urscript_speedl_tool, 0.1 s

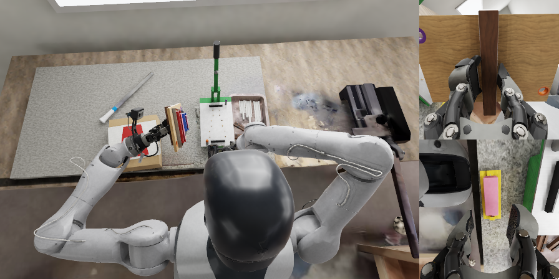R 70 953 260, -34 94 -2, -5 0 100, 49. L -145 767 329, 88 -28 37, -4 -84 -55, 22. Camera 1015, -1 94 34, 100 1 0

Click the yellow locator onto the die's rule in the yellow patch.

speedl(in_tool([-0.012, 0.001, 0.138, 0.07, -0.01, -0.16]), a=5) # right
rq_move(150) # right
speedl(in_tool([0.000, 0.000, 0.000, 0.00, 0.00, 0.00]), a=5) # left
rq_move(239) # left
